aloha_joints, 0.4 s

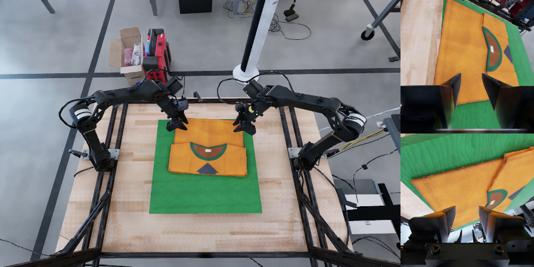R joints -42 90 60 -41 -35 -25, 146 -146 133, -25 59 -77, -94 6 35, 39. L joints 37 106 78 -45 37 28, 159 83 130, -33 -55 -76, -93 5 36, 39. Camera -259 9 931, 42 1 -91, 0 -100 -1
[0.646, 1.844, 1.353, -0.777, 0.639, 0.489, 0.49, -0.730, 1.570, 1.053, -0.712, -0.619, -0.444, 0.49]

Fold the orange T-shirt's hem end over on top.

[0.656, 1.811, 1.317, -0.687, 0.536, 0.537, 0.51, -0.740, 1.545, 1.040, -0.649, -0.514, -0.502, 0.50]
